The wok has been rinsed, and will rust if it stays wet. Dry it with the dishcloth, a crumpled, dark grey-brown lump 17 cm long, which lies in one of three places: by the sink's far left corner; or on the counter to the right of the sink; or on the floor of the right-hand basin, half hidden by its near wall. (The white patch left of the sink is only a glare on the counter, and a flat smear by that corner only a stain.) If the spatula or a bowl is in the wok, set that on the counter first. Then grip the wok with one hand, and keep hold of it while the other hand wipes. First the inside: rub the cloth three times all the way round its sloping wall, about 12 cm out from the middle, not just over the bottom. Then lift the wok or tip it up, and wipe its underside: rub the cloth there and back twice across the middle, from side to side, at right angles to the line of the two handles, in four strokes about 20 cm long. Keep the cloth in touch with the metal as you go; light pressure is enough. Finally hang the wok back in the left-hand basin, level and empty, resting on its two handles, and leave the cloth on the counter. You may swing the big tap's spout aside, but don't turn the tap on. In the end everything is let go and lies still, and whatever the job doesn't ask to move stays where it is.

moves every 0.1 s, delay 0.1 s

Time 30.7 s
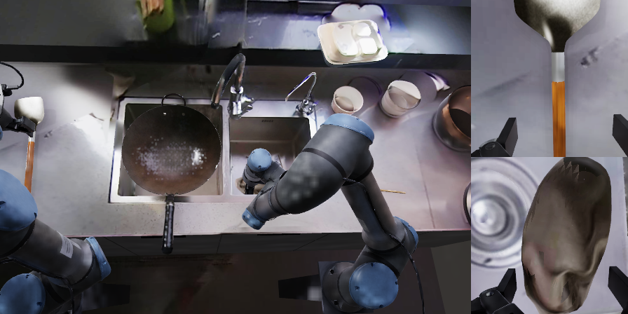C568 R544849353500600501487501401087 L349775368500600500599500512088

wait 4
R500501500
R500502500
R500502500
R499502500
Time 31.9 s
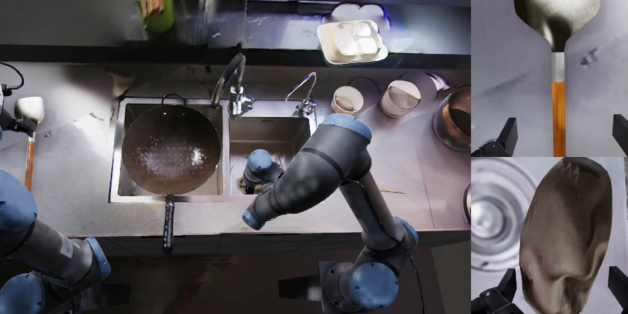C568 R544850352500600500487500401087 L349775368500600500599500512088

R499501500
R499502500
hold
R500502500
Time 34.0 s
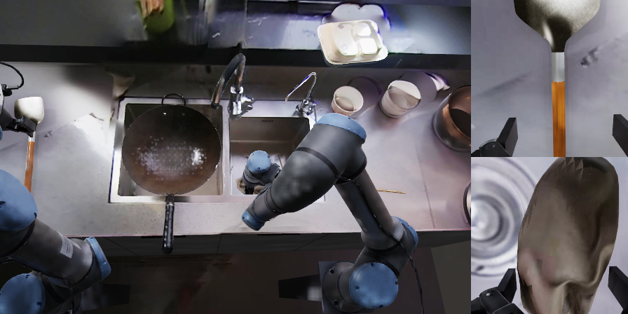C568 R544853352500600500487500401087 L349775368500600500599500512088

hold
R500502500
R500502500
R500502500
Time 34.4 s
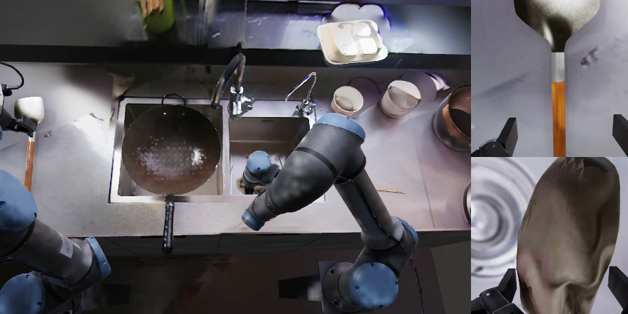C568 R544853352500600500487500401087 L349775368500600500599500512088

R500502500
R500500500
hold
R501499500
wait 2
R500498500
R500496500
R500496500
R500497500
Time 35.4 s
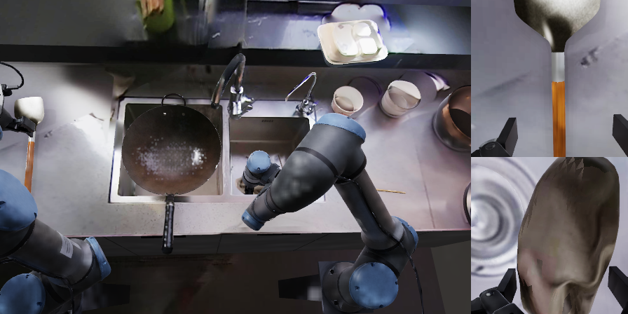C568 R544853352500600500487500401087 L349775368500600500599500512088

R501499500500500500486
R501499500500500500486
R501500500500500500486
R500500500500500500492
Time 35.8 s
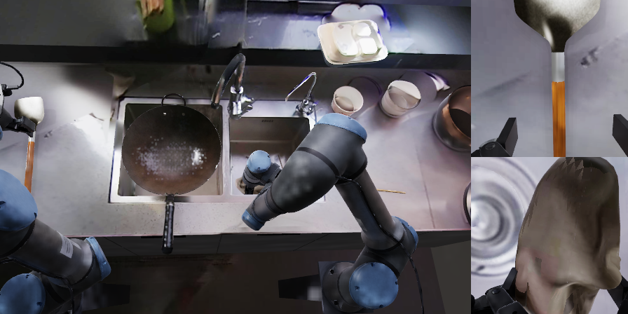C568 R544852352500600500487500401081 L349775368500600500599500512088

R500500500500500500492
R500500500500500500492
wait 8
R500500500500500500514
R500500500500500500507
R500500500500500500507
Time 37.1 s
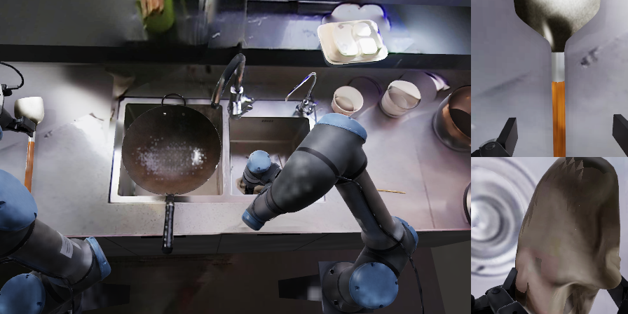C568 R544852352500600500487500401086 L349775368500600500599500512088

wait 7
R499499500
R498499500
R497499501
R496500501
R496500501
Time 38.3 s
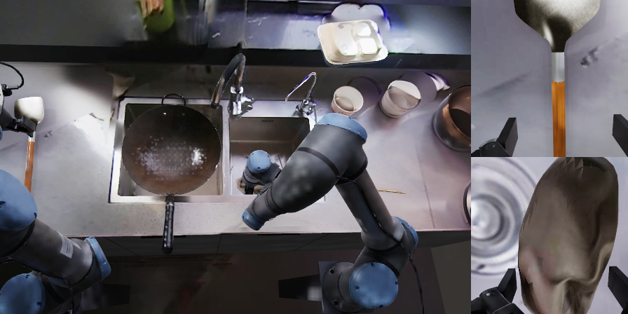C568 R543852353500600500487500401087 L349775368500600500599500512088

R496500500
R498500500
hold
hold
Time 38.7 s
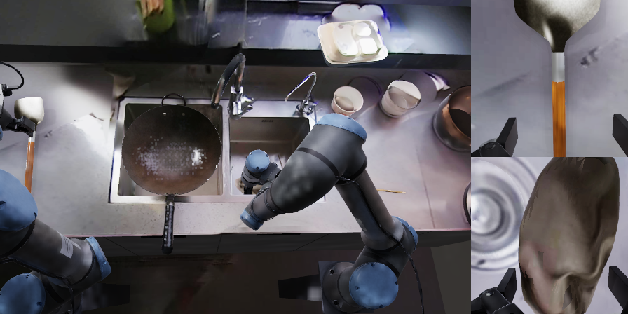C568 R543852353500600500487500401087 L349775368500600500599500512088

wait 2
R499500500500500500486
R499500500500500500486
R499500500500500500486
R500500500500500500494
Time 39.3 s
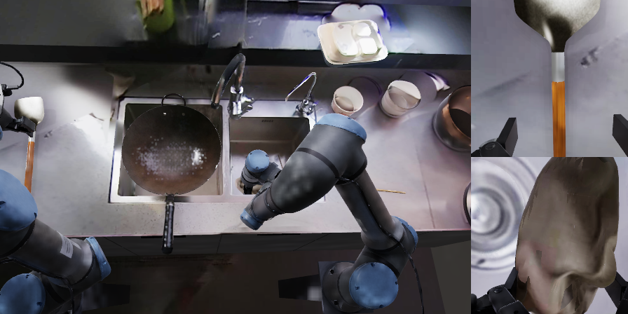C568 R543852353500600500487500401079 L349775368500600500599500512088

R500500500500500500494
R500500500500500500494
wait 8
R500500500500500500514
R500500500500500500508
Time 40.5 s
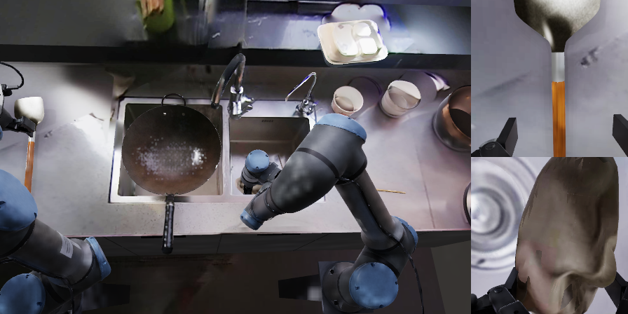C568 R543852353500600500487500401079 L349775368500600500599500512088

R500500500500500500508
hold
hold
hold
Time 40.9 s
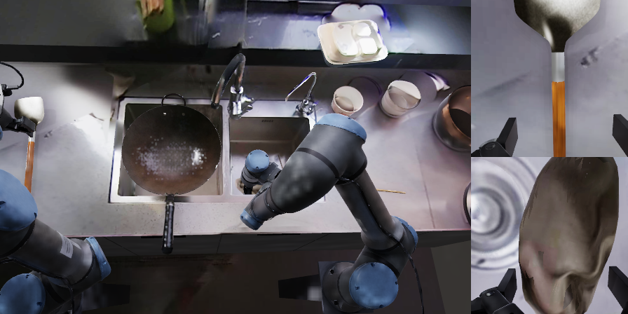C568 R543852353500600500487500401087 L349775368500600500599500512088

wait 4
R499500500
R498500500
R497500500
R498501500
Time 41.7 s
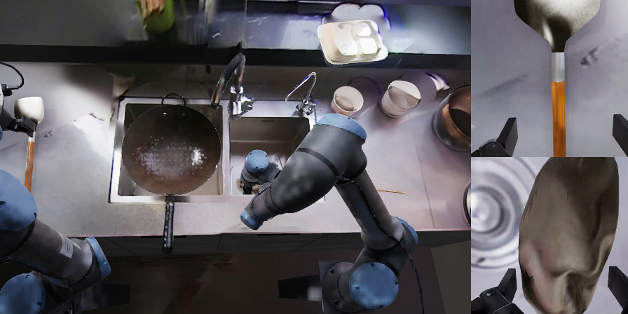C568 R542852353500600500487500401087 L349775368500600500599500512088

hold
hold
hold
hold
R500501500500500500486
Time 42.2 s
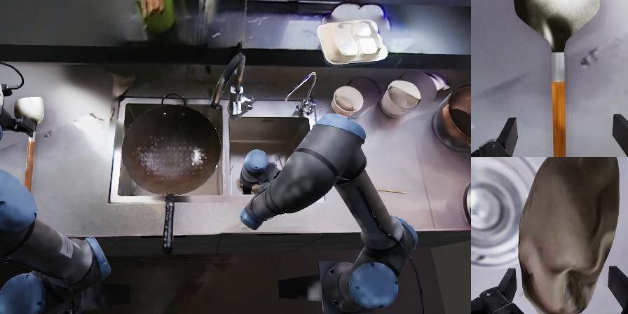C568 R542852353500600500487500401087 L349775368500600500599500512088

R500500500500500500486
R500500500500500500487
hold
hold
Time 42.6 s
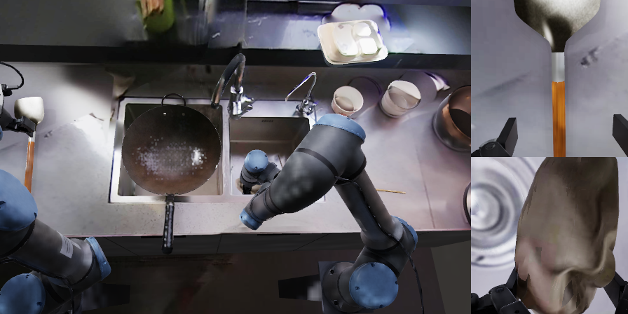C568 R542852353500600500487500401077 L349775368500600500599500512088

hold
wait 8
R500500500500500500514
R500500500500500500507
R500500500500500500507
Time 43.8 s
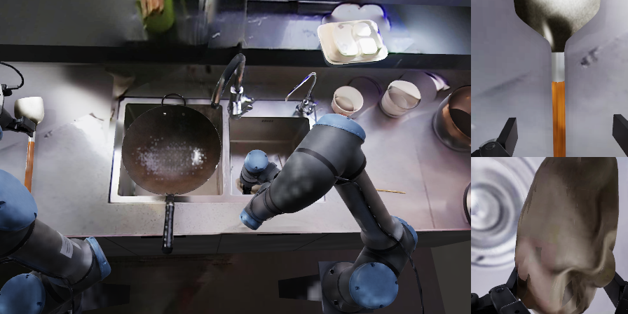C568 R542852353500600500487500401086 L349775368500600500599500512088

hold
hold
hold
hold
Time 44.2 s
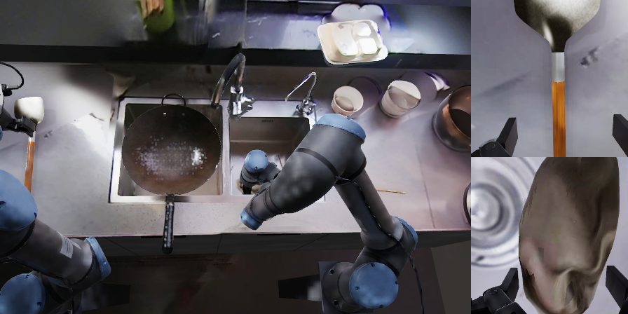C568 R542852353500600500487500401084 L349775368500600500599500512088

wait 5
R500501500
hold
hold
R500501500500500500489
R500501500500500500489
R500501500500500500489
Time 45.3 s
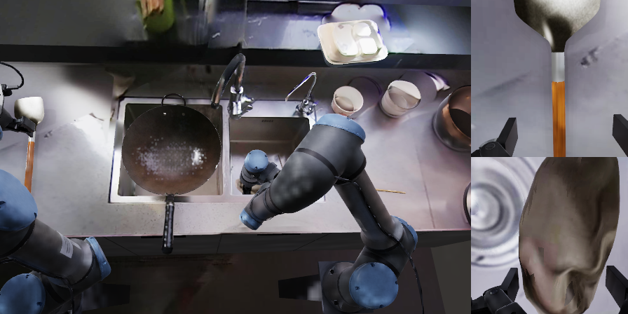C568 R542852353500600500487500401077 L349775368500600500599500512088

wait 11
R500496500
R500492500
R499492500500495500490
R498495501500491500490
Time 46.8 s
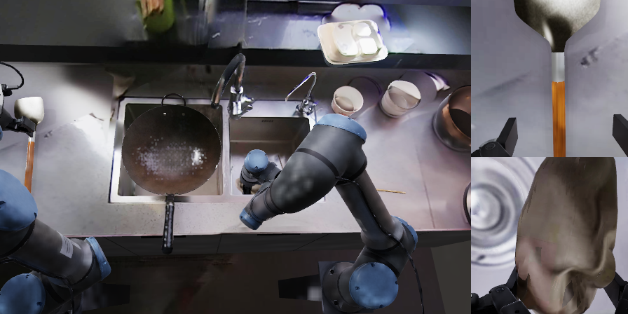C568 R542851353500600500488500401077 L349775368500600500599500512088

R497498501500487500490
R496499502500487500490
R497501501500491500490
R498502501500496500490
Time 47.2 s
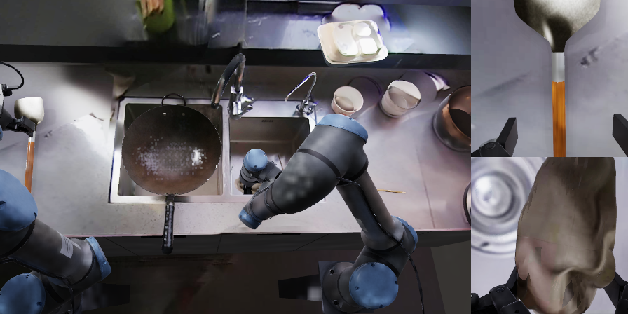C568 R541851353500600500504500400077 L349775368500600500599500512088

R500503500
R500502500
R500501500500500500514
R500500500500500500510
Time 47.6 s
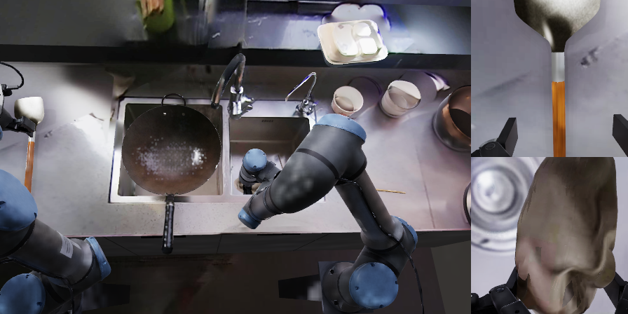C568 R541852353500600500504500400077 L349775368500600500599500512088

R500498500500500500510
R500496500
R501496500500502500500
R502496501500503500500
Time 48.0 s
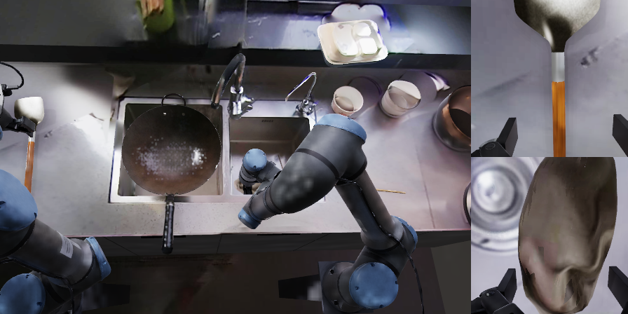C568 R541851353501600500503500400087 L349775368500600500599500512088

R503497501500504500500
R503497501500504500500
R503498501500504500500
R503498501500504500500
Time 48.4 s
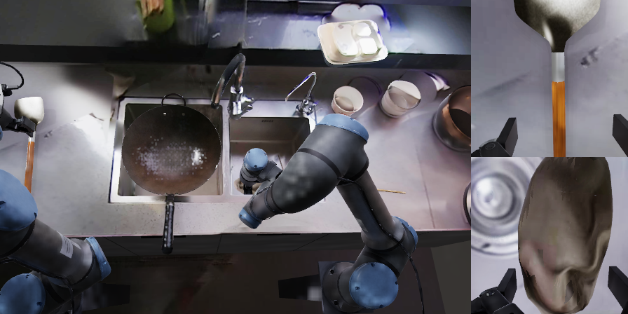C568 R541851353501600500498500400087 L349775368500600500599500512088

R503498501
R503498500500503500500
R503499501500503501500
R503499501500504501500
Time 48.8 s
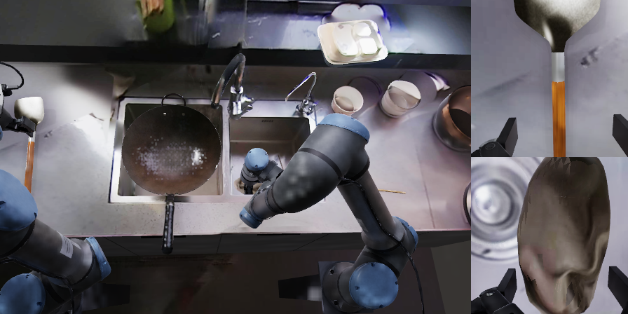C568 R543851353501600500495500400087 L349775368500600500599500512088

R502499501500504501500
R503499500500504500500
R503499501500504500500
R503499501500503500500
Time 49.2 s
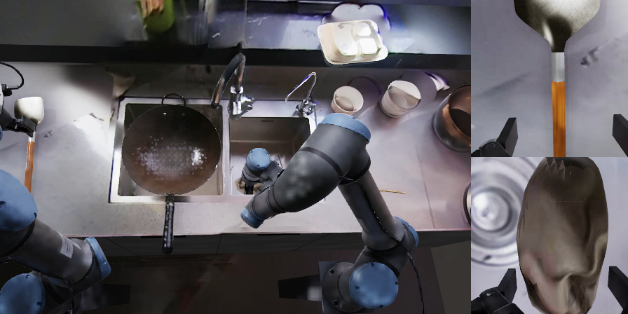C568 R543851353500600500490500400087 L349775368500600500599500512088

R501499501
hold
hold
hold
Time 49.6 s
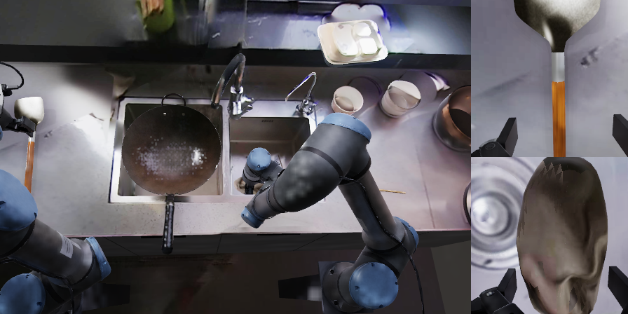C568 R544850354500600500489500401087 L349775368500600500599500512088

R501500500500499500500
R502500499500498500500
R502501499500497500500
R501501499
R500502500
R501503499
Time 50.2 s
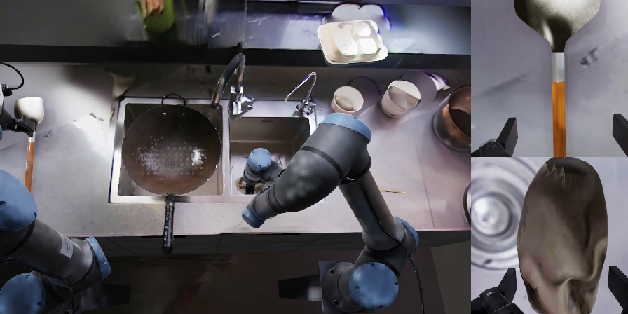C568 R544851353500600500491500400087 L349775368500600500599500512088

R501504499
R500503500
R500503500
R500503500
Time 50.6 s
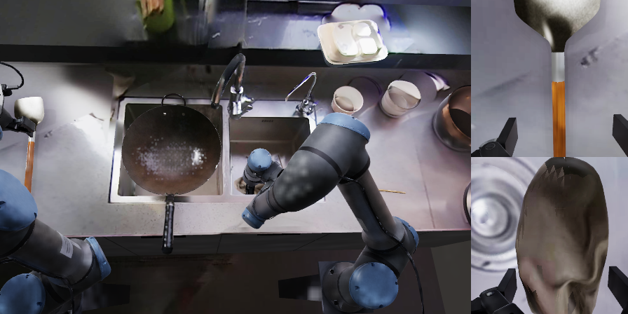C568 R544851353500600500491500400087 L349775368500600500599500512088

R501504499
R500503500
R500502500
hold
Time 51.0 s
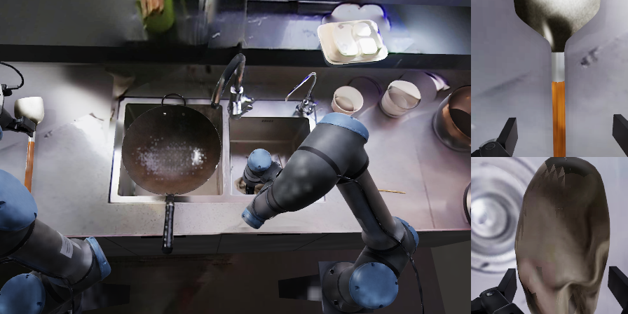C568 R544852353500600500491500400087 L349775368500600500599500512088

R500501500500499500486
R500501500500499500486
R500501500500499500487
hold
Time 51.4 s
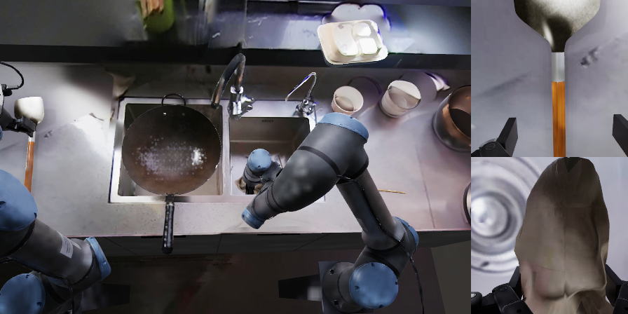C568 R544852353500600500492500400073 L349775368500600500599500512088

hold
hold
hold
hold
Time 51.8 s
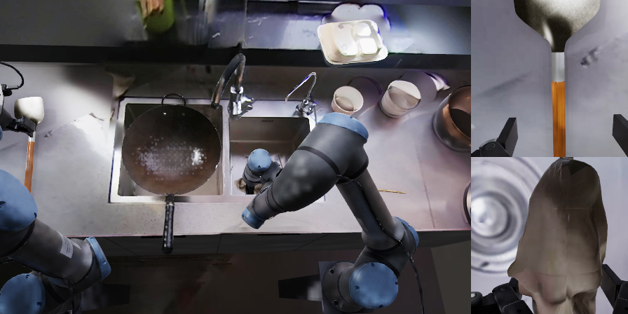C568 R544852353500600500492500400073 L349775368500600500599500512088

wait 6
R500498500
R500496500
R500494500500500500494
R500493500500500500494
R500493500500500500483
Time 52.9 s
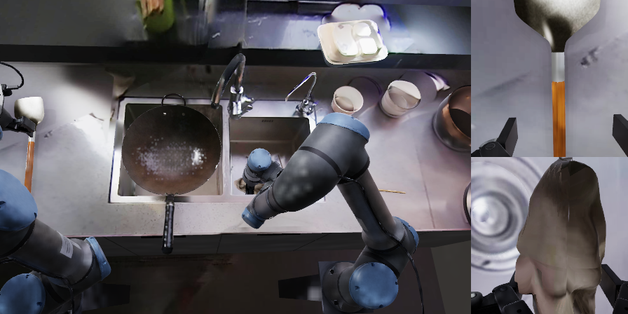C568 R544851353500600500492500400068 L349775368500600500599500512088

R501493500500500500488
R501494499500500500468
R501495499500500500478
R500496500500500500460
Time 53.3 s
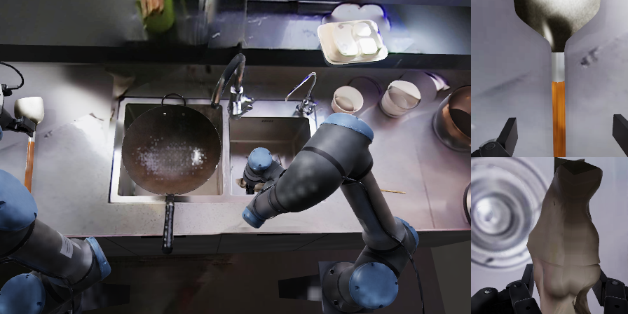C568 R544849353500600500492500400045 L349775368500600500599500512088

R499497500500500500460
R499498500500500500466
R499498500500500500469
R499488500500500500470
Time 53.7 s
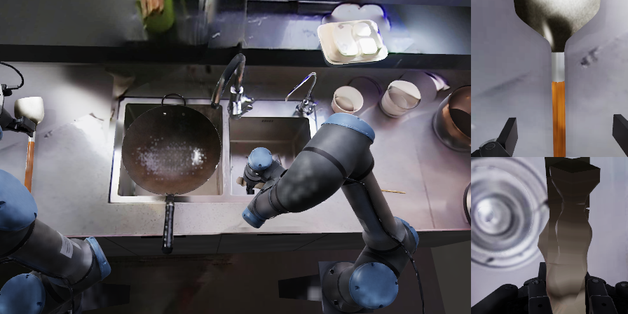C568 R544849353500600500492500400030 L349775368500600500599500512088

R499478500500500500470
R501460501
R503451503
R504442504
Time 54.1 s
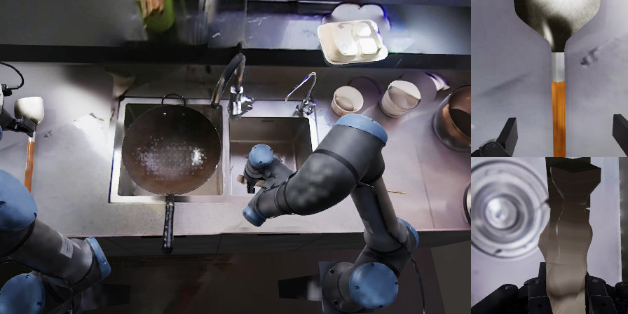C568 R544837354500600500492500400030 L349775368500600500599500512088

R504443504
R504442504
R504443505
R504442505
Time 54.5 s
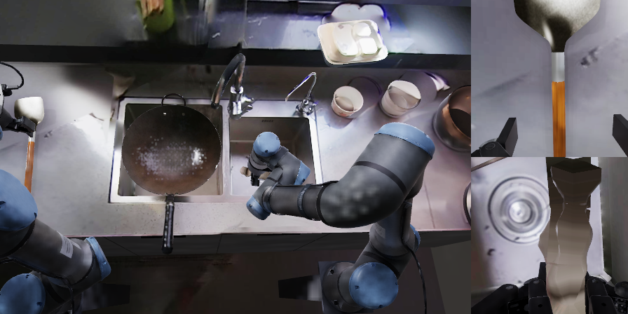C568 R546817355500600500492500400030 L349775368500600500599500512088

R503442505
R503442504
R503442505
R504442505
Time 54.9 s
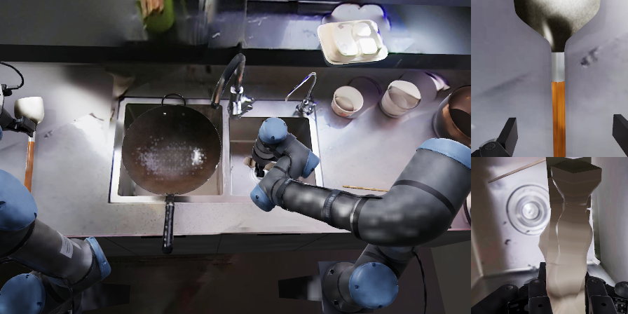C568 R547796357500600500492500400030 L349775368500600500599500512088

R504443505
R504443504
R504443504
R502463503
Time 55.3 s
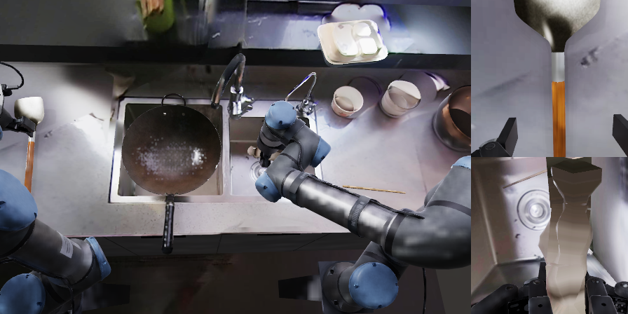C568 R549776358500600500492500400030 L349775368500600500599500512088

R501483502
hold
hold
R500501499500499498490
R499504496500495494490
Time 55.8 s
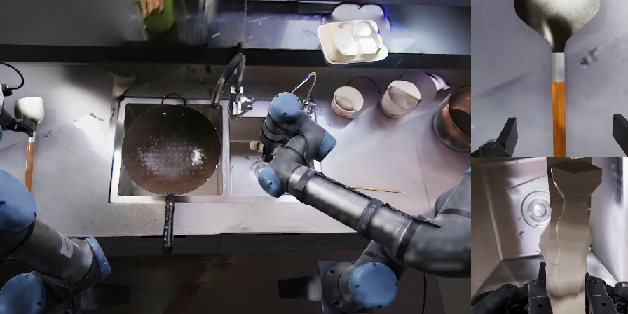C568 R549772359500600500492500400030 L349775368500600500599500512088

R497507493501488487490
R496509490501481480490
R494507489502474474490
R492503488502468469490
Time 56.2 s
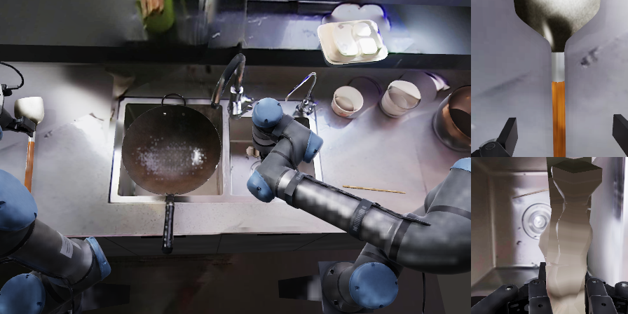C568 R548774356522598503512501401029 L349775368500600500599500512088

R487495489503463465490
R480487491503458462490
R470477493504454460490
R458469494504451458490
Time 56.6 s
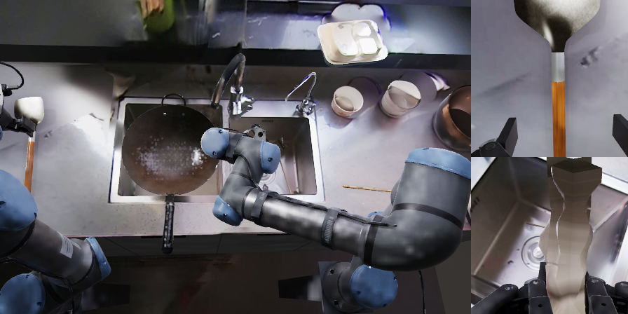C568 R542770352556578528557488419029 L349775368500600500599500512088

R444463492506450458490
R430460487506450458490
R420460479506451459490
R414462472507454461490
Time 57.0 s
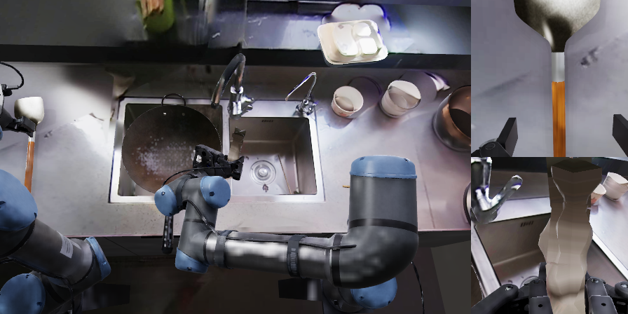C568 R519756348558543570580454462029 L349775368500600500599500512088

R413467465507458465490
R418473461507463469490
R430481461506469474490
R446487466505477480490
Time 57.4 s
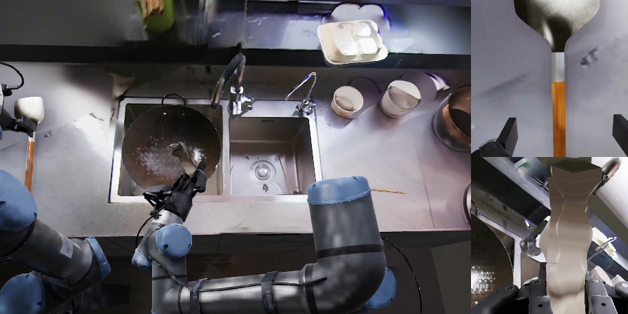C568 R490746335529517594566425493029 L349775368500600500599500512088

R466493477503486488490
R485497489501494495490
R496500497
hold
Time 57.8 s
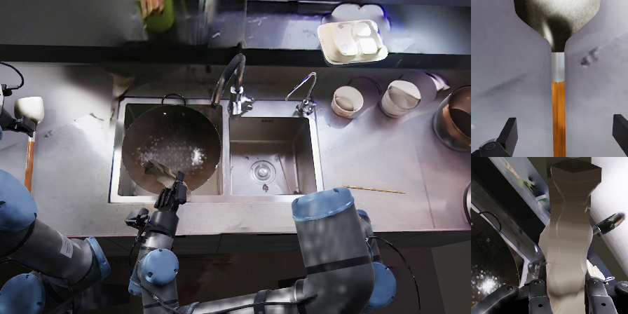C568 R481744330519512598558418499029 L349775368500600500599500512088

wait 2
L503499501500502500500
L512495503500506499500
L526490507499513497500
L540484510499520496500
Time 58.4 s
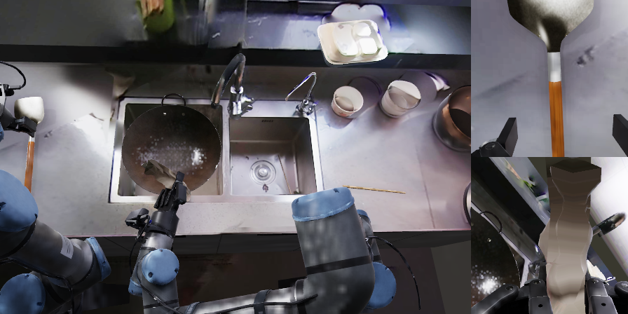C568 R481744330518512598558418499029 L353774369501600500600499505088

L553480512499527494500
L565475510499532493500
L574470507499537492500
L582466502499540492500
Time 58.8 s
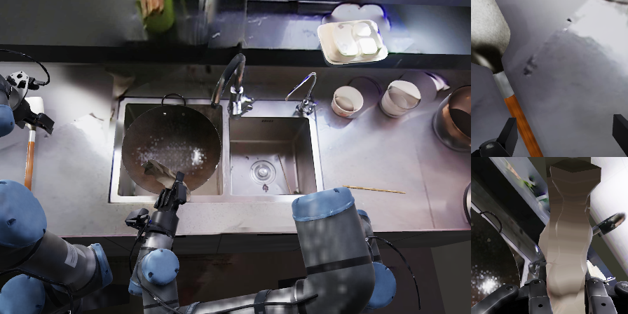C568 R481744330518512598558419499029 L374766373509600496594490469088

L589463496499543490500
L593460489499545489500
L595458481499546488500
L593456473499546488500
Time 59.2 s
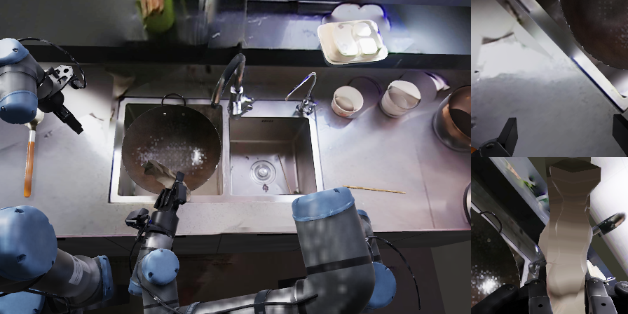C568 R481744330518512598558419499029 L407753369517598487562479424088

L590456465499545488500
L584456459500543488500
L577457455500540488500
L568459454499537488500
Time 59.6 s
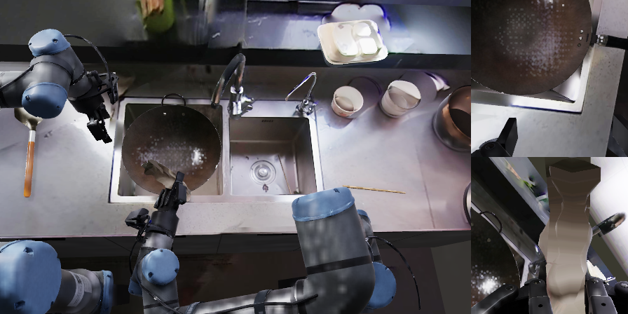C568 R481744330518512598558419499029 L438737356522594475510473404088

L559463454499534489500
L549468457499529490500
L539473462500523491500
L527479471500517493500
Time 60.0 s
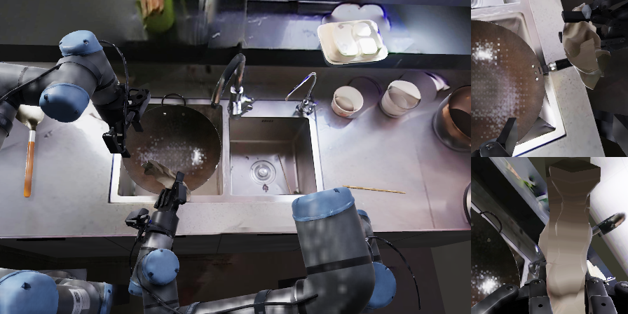C568 R481744330518512598558419499029 L457725340522591465470472409088

L516487482500510496500
L507494492500505498500
L502498498
hold
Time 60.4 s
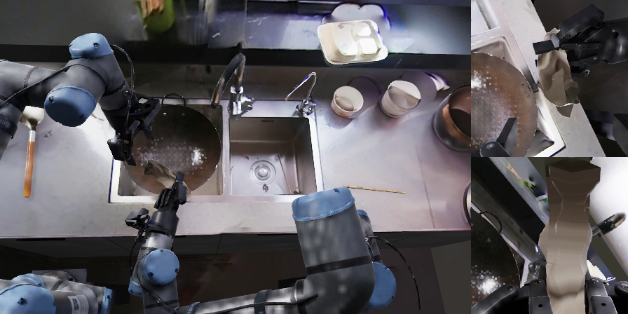C568 R481744330518512598558419499029 L461722336523590463461474412088

hold
hold
L503510496
L509534488
L514555478
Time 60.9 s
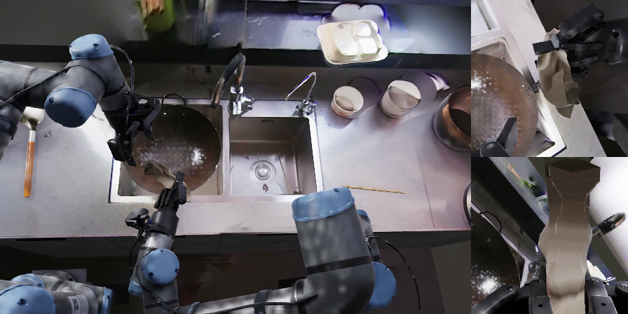C568 R481744330518512598558419499029 L462726334523590463461474412088

L513552477
L508528486
L503508496
hold
